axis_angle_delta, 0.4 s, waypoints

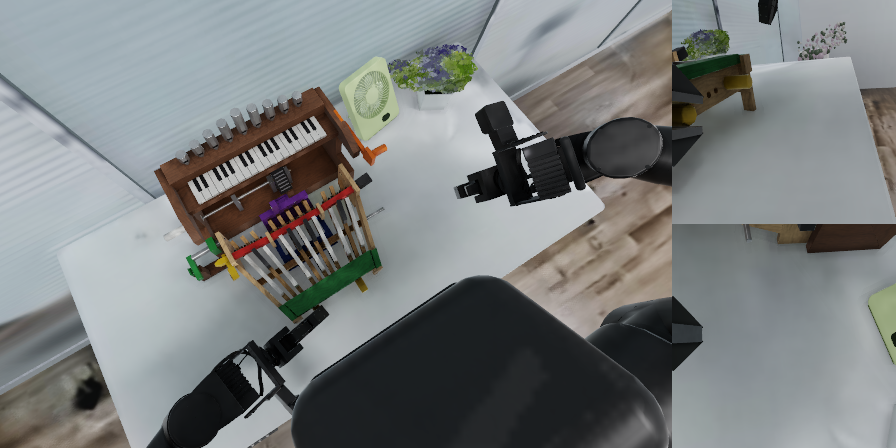R 279 -349 150, 32 12 -94, -14 -97 -17, 0. L 226 33 58, 18 -91 -36, 2 37 -93, 18. Camera 163 28 848, 26 -16 -95, -52 -85 0

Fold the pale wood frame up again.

right position: 0.2 -0.2 0.1; rotation: -0.07 -0.99 -0.13 0.3
left position: 0.0 0.0 0.0; gripper: 0.0
